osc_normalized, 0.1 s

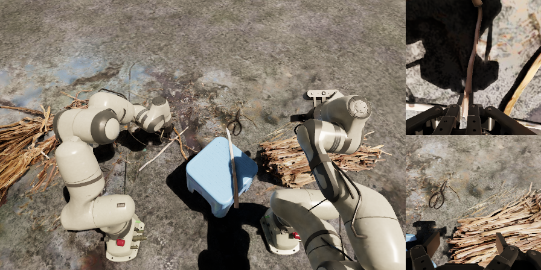R 348 -449 409, 49 -2 -87, -2 -100 1, 88. L 505 194 18, 0 0 -100, 83 -55 0, 10. Camera -192 13 1213, 51 -2 -86, -4 -100 1

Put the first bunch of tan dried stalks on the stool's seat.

[0.000, 0.000, 0.000, 0.000, 0.000, 0.000, -1.00, 0.001, 0.001, 0.123, 0.000, 0.000, 0.000, 1.00]
